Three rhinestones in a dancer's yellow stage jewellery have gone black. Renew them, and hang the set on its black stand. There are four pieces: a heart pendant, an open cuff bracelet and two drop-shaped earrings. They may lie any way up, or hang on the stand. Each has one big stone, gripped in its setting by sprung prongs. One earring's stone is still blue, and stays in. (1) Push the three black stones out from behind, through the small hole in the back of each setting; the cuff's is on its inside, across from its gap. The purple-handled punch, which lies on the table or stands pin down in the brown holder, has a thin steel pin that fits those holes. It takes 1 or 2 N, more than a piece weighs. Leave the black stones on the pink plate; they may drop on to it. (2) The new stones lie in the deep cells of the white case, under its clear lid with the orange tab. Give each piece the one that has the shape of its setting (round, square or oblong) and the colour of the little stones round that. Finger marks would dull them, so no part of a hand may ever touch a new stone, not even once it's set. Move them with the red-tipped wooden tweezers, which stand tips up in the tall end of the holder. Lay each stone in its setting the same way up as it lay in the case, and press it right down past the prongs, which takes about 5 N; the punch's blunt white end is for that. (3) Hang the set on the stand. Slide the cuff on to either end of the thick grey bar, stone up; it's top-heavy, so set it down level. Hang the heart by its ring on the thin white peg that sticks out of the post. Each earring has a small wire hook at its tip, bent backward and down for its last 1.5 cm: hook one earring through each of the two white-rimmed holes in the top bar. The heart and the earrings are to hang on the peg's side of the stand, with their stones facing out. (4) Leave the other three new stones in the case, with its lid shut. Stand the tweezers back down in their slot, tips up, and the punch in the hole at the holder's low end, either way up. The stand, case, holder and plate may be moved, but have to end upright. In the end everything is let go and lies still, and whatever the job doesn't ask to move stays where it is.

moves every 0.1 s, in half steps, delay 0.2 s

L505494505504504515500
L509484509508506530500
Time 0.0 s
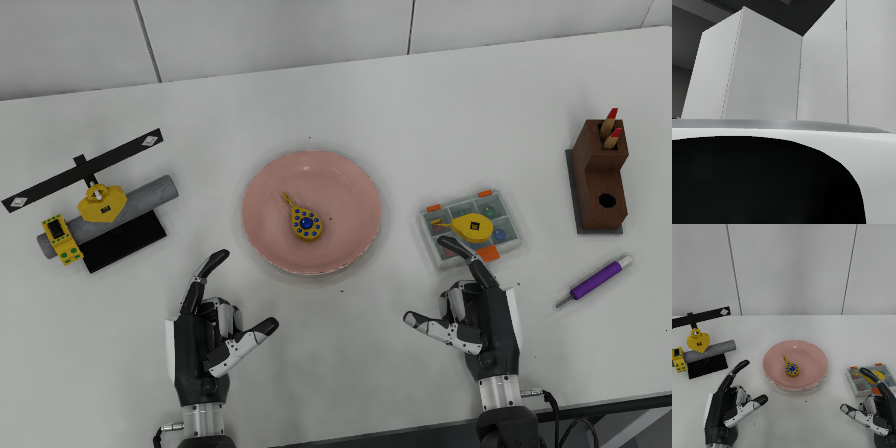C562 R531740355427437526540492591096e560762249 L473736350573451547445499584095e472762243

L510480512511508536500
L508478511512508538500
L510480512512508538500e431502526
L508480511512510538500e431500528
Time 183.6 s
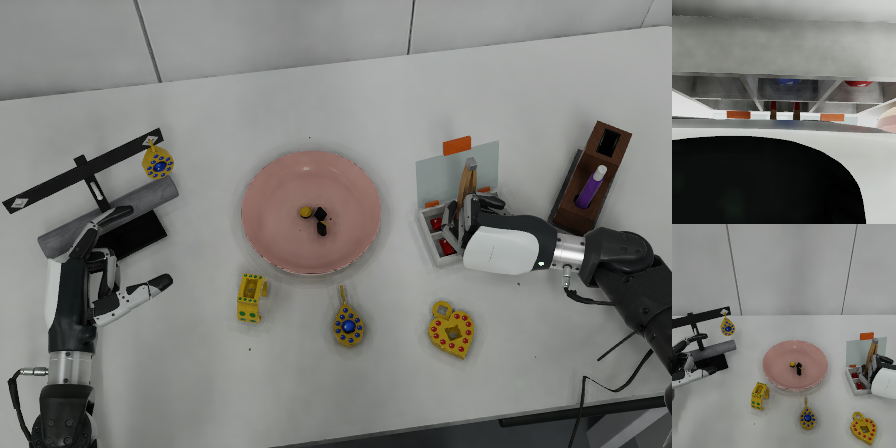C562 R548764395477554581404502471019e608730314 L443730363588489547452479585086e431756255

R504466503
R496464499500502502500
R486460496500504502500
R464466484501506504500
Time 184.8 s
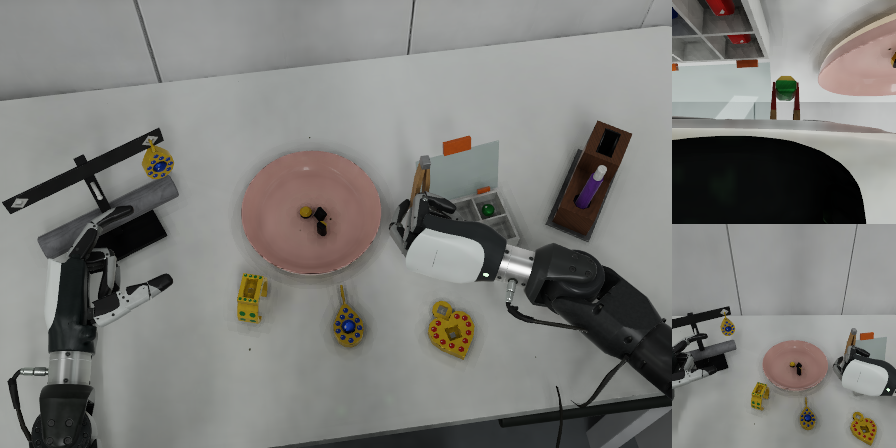C562 R527751387483553583402498481019e608734309 L443730363588489547452479585086e431756255

R426488468501504506500
R445490475
R447494476500502500500
R439494474500506498500
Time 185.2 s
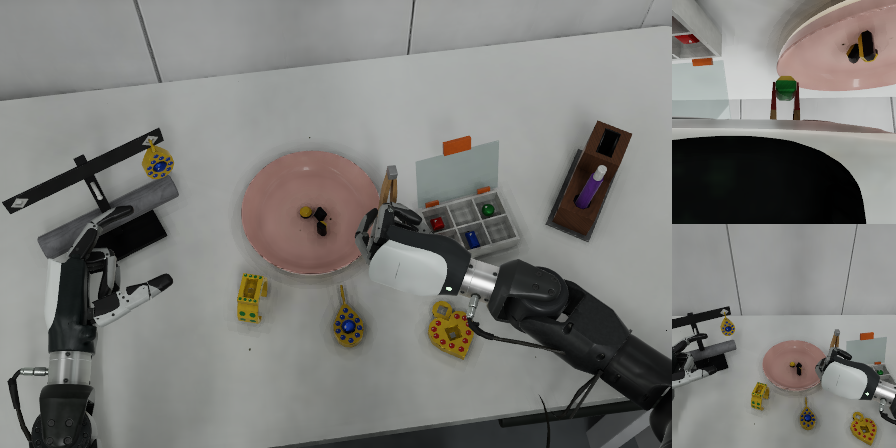C562 R516749383484552584401496484019e603738309 L443730363588489547452479585086e431756255

R426486468500506502500
R442488471
R445488473502502502500
R441488475502508498500
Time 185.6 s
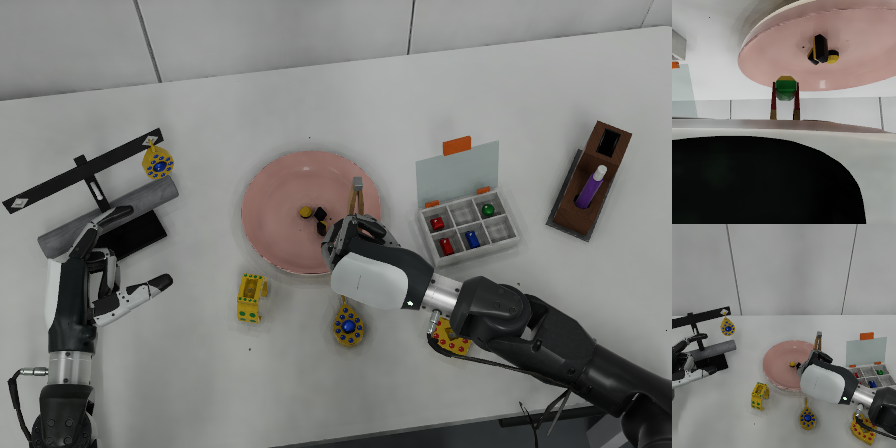C562 R504748378488552585401497488019e595742310 L443730363588489547452479585087e431756255

R428486468500508500500
R442486471
R445484473500506500500e459498518
R444482473500514498500e446496522
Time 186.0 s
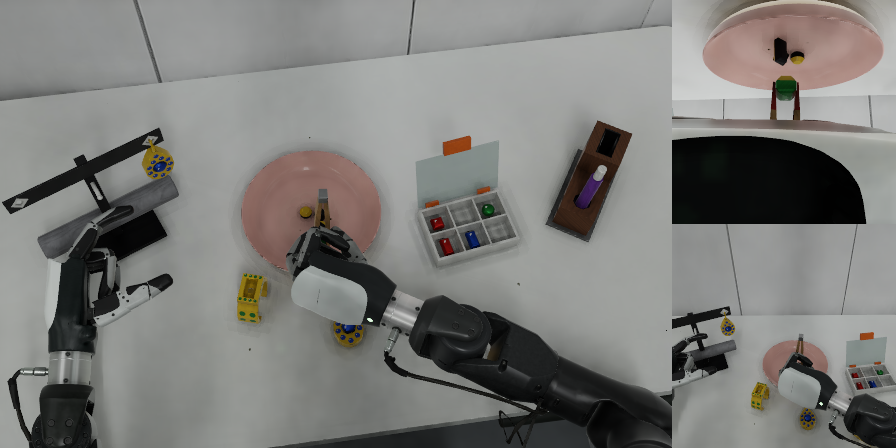C562 R493747373492552585400498492019e586745310 L443730363588489547452479585087e431756255

R427476464500510498500
R440480466
R454482472500508498500
R463486476499516496500e445492516
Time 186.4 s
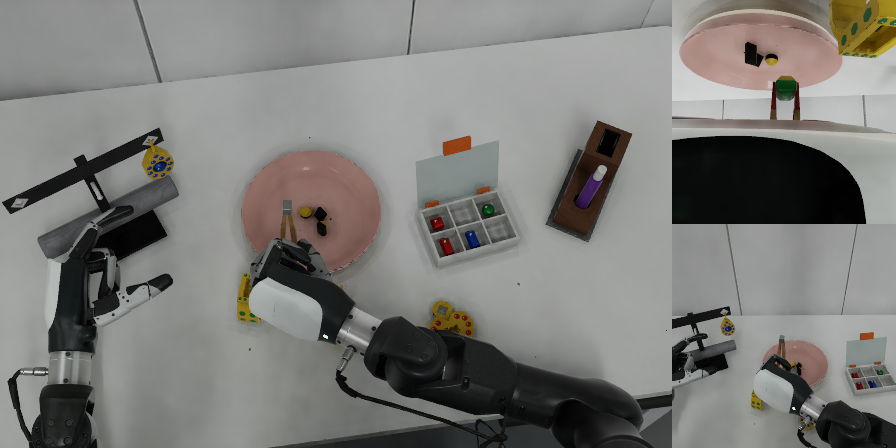C562 R483744368499553585400499499019e575745313 L443730363588489547452479585087e431756255

R456484473496514497500e444484524
R458482473500508498500
R472482483
R482496487500506498500e475484516
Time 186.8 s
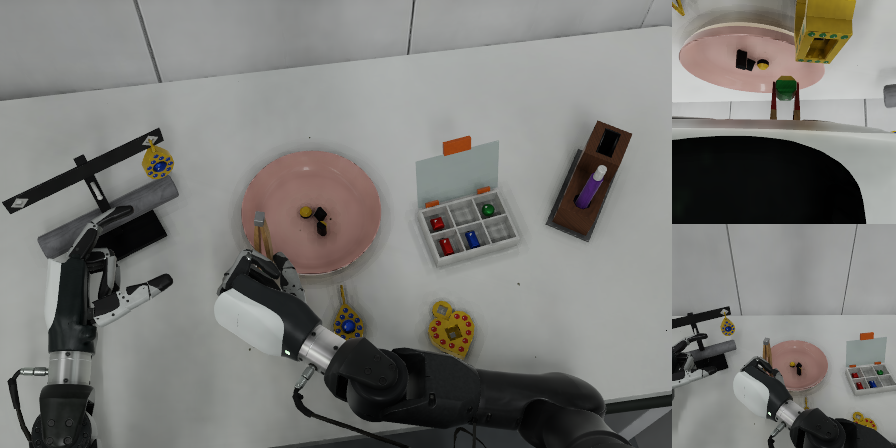C562 R477742364510554584401502511019e566744315 L443730363588489547452479585087e431756255

R487504490498508498500e479482519
R485502490500506498500
R489504492
R496510497
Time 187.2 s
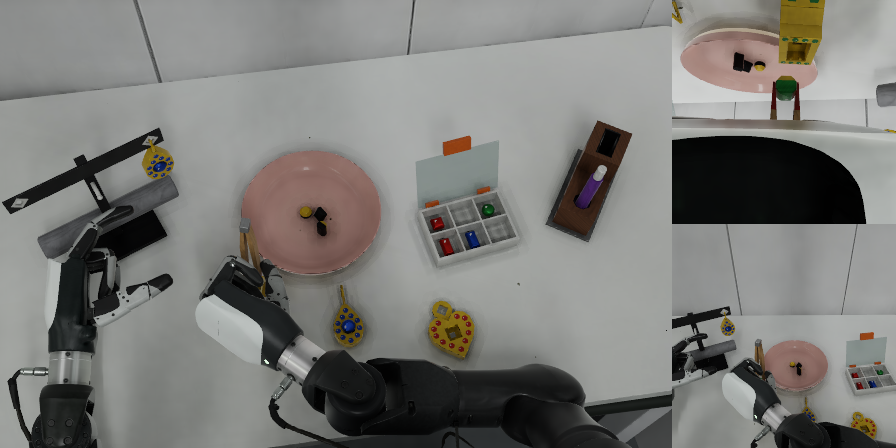C562 R474743362515554583401504515019e561743316 L443730363588489547452479585087e431756255

R502514500e506488515
R502512500e507484517
R502504502
R505500507
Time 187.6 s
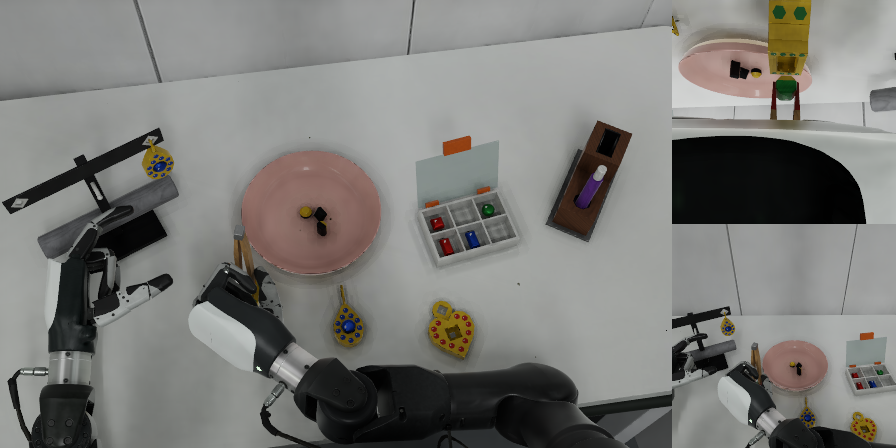C562 R473746361514555583401504514019e559742317 L443730363588489547452479585087e431756255

R503498505
R504498503
R504498503
R504498503
